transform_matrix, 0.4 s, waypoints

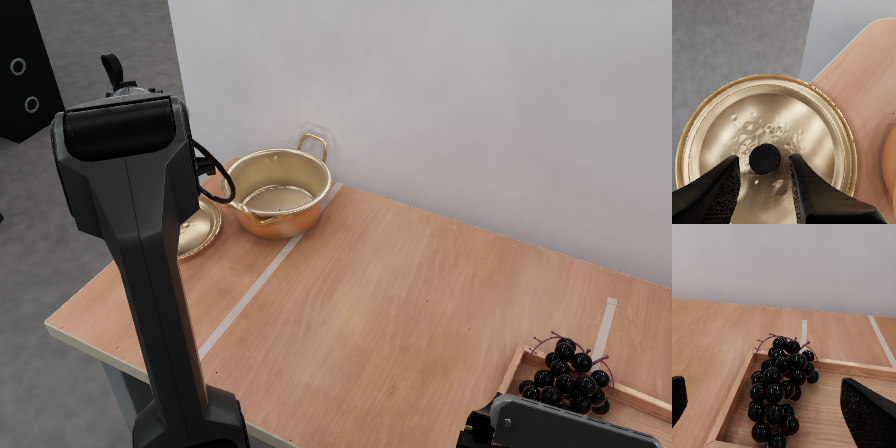R 176 -121 135, 93 14 -35, 15 -99 1, 100. L 311 475 70, 32 34 -89, 73 -68 1, 33. Camera -193 -101 651, 65 37 -66, 49 -87 0
right matrix: 0.346 0.154 0.925 0.176 0.066 -0.988 0.140 -0.121 0.936 0.013 -0.352 0.135; gripper: 0.100
left matrix: 0.599 0.733 0.322 0.311 0.652 -0.680 0.336 0.475 0.465 0.008 -0.885 0.070; gripper: 0.033

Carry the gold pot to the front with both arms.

right matrix: 0.346 0.154 0.925 0.177 0.066 -0.988 0.140 -0.121 0.936 0.013 -0.352 0.135
left matrix: 0.443 0.850 0.285 0.323 0.801 -0.518 0.299 0.427 0.402 0.096 -0.910 0.107; gripper: 0.032
